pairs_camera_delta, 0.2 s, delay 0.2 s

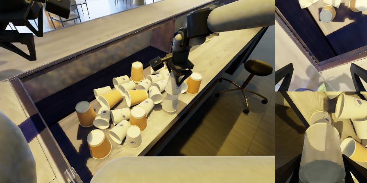R 158 -54 563, 6 70 71, -24 -68 69, 58. L -256 -119 337, -10 55 83, 19 83 -52, 89. Base. Camera 574, 0 -70 -71

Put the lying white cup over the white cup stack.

R: position x=+2 y=+9 z=+5 rotation rx=+0.2 ry=+2.2 rz=+2.5 grip=-2 | L: rotation rx=+0.0 ry=-0.1 rz=+0.0 | base forward=+0 left=+0 turn_left=+0.0
